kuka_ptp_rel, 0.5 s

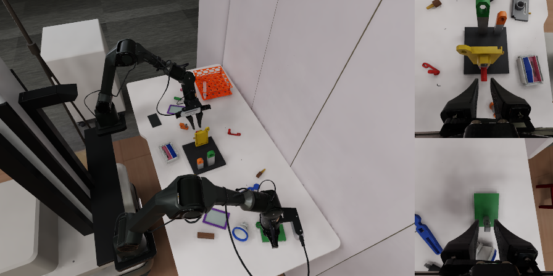R joints -15 125 -90 -2 48 6, 453 -419 52, 17 -6 -98, -30 -95 0, 31. L joints -15 115 -73 -38 50 100, 361 107 91, 1 -50 -87, -100 -3 0, 23. Camera 134 -627 959, 22 58 -78, 93 -36 0

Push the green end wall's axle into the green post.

R: PTP_REL {A1 0.22, A2 0.03, A3 -0.11, A4 -0.44, A5 -0.18, A6 -0.02}
R: GRIP(0.0)
L: GRIP(23.3)
